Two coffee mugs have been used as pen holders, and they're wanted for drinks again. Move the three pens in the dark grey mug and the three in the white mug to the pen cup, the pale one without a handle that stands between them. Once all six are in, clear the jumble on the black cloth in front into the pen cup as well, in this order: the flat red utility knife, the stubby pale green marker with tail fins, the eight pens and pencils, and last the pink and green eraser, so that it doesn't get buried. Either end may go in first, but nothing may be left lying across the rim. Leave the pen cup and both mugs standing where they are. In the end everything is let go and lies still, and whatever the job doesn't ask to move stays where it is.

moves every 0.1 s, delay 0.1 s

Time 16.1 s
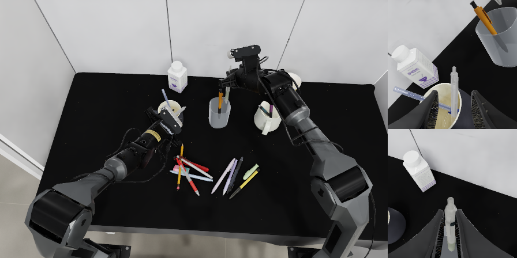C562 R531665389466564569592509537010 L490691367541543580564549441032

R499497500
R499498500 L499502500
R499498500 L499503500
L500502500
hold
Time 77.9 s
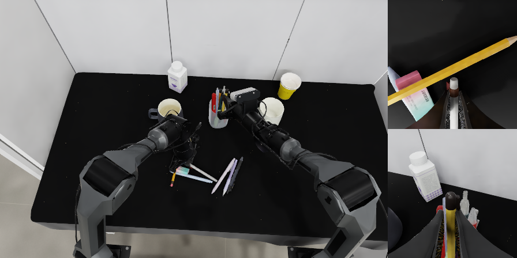C562 R530687384455531584589514542009 L499724338512599493554500584008

R504510501500502499514 L504502503502501499493
R505509501499502499512 L504502503502501499493
R504509501499501499506 L503502502
R503508500 L502502502
R502505500 L501502501
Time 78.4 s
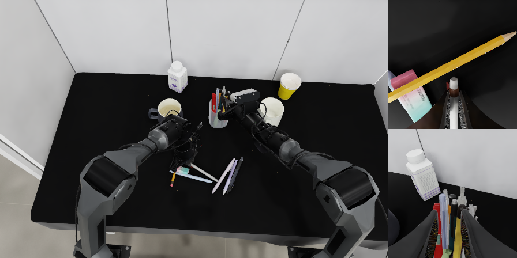C562 R531689384456531584590514541020 L500724339513599494555498584008

R502502500 L501502501
L501497501
L501492501
R502497497 L501481501501501500493
R503495493 L500470502502502499493
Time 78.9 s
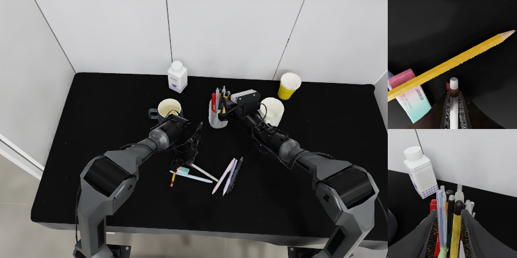C562 R531690384457532584590513541020 L500723339513599495555497583008

R507490486499500500500 L501463506505506498493
R510484480498501501500 L502459508508509496493
R510488477493501501500 L504459512512514495493
R509497476487502501500 L506460515515516495493
R508507476481503502500 L507461517517517495493
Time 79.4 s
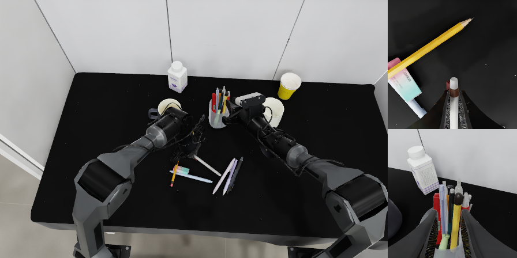C562 R534687378457535583590515540020 L503713343518598502563487576008

R506513476477504502500 L507461519519517494493
R505516476476506502500 L508460521520517494493
R505515476476506501500 L508459522521517495493
R503512477477506501500 L508459522522517496493
R502509478477507501500 L508458522522516496493
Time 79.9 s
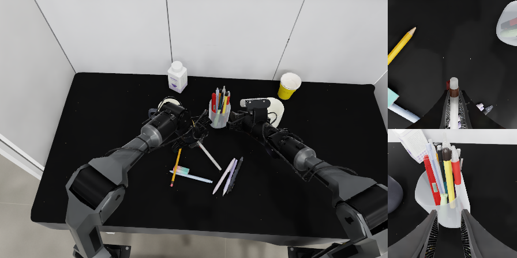C562 R538694369462558572593527526020 L508702350529594518577466554008

R502509477477506500500 L508458522523516497493
R503510476477507500500 L508457522523516498493
R503510476477508500500 L508457521524515499493
R502510476477509500500 L507457521524514499493
R502511476477509499500 L507456521525514499493
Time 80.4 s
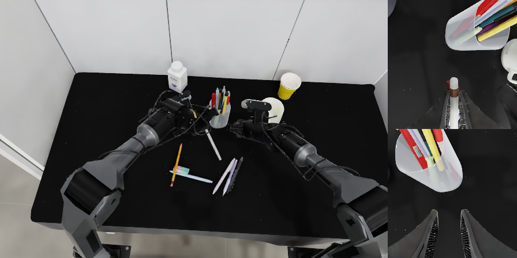C562 R540699361470578555595532507020 L513691358538586535585452524008

R502514475477509498500 L507455521525514500493
R503516474477510496500 L508454521525513501493
R503516474477510496500 L508454521526512501493
R503515474477511495500 L507454521526511502493
R504515474478511494500 L507454520526511502493
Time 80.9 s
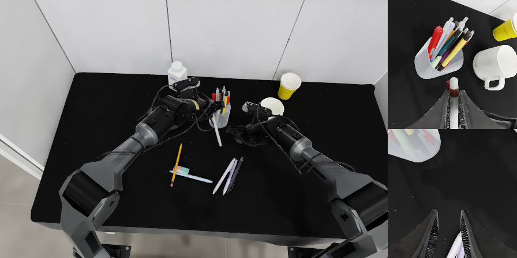C562 R543704353479592534595527484020 L518679367547573550586450492008

R503514473478511493500 L507457520527510503493
R504514473478511492500 L507461520527510503493
R504513474479511492500 L507470520527509504493
R504513474480511492500 L508477521527508505493
R503509478484509493500 L508485520525506505493
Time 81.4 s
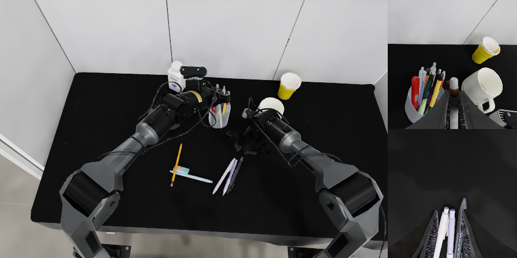C562 R544711345491599510593512464020 L522668375553554565584461464008

R501505482488506495500 L507491517523505505493
R500502487492504497500 L504492513518504504493
R498500491495502498500 L503491511515503504493
R498499493496501499500 L502491509513502503493
R497498493497500499500 L501491508513502503493
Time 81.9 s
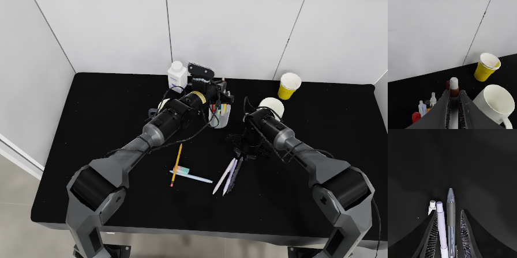C562 R546713341497600500590503457020 L526668381556540573583477449008

R498498493497500499500 L502491507512502502493
R498498493497500499500 L501491505509502501493
R498498494 L500491505508501501493
R499498495 L500491506509501502493
R499499497 L499492504507501502493
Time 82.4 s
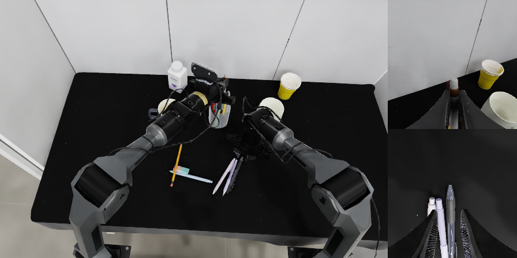C562 R545713340498600499590501457020 L528667384557532576582485445008

R499500498 L498492502505500501493
L496492501503500500493
L496492501
L496492501
L496492501
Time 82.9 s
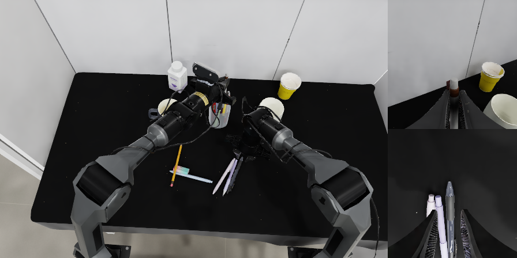C562 R545713340498600498590501457020 L528667385558530576581488443008

L496492501
L496493501
L497493500
L498494500
L499495499
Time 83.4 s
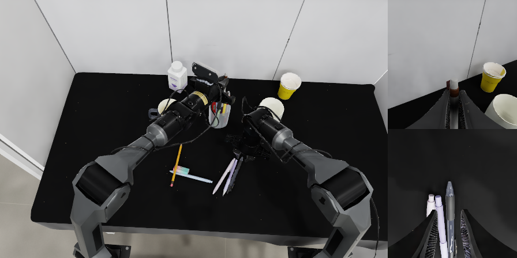C562 R545713340498600498590501457021 L528667385557530576582489443008

L499497500
hold
hold
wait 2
R502505502503500499500 L499507499500500500506
R505510505505500498500 L499514499500499499500
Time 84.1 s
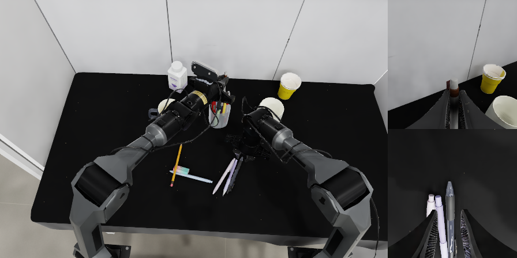C562 R545713340498600498590501456021 L527666385557529577582489443008

R506517507508500497500 L499527498501499499508
R508521510510499497500 L499538498
R506516508508499498500 L499531499
R503514506505499499500 L501536498499500499500
R501515504 L503541497
